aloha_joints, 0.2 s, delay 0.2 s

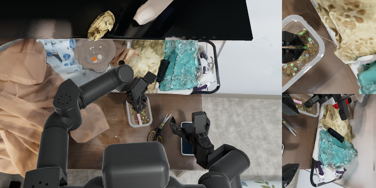R joints 26 -21 -16 -160 -58 72 -28, 363 -203 174, 79 17 -59, 19 -98 -4, 108. L joints -75 8 -91 -58 131 69 55, 441 6 22, 1 0 -100, -54 -84 -1, 6. Camera -8 -29 1223, 40 2 -91, 1 -100 -1
[-1.316, 0.142, -1.581, -1.007, 2.288, 1.199, 0.952, 0.06, 0.456, -0.364, -0.282, -2.794, -1.004, 1.264, -0.483, 1.00]

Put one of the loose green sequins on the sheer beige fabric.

[-1.357, 0.197, -1.571, -1.094, 2.446, 1.205, 1.085, 0.00, 0.456, -0.364, -0.282, -2.794, -1.004, 1.264, -0.483, 1.00]
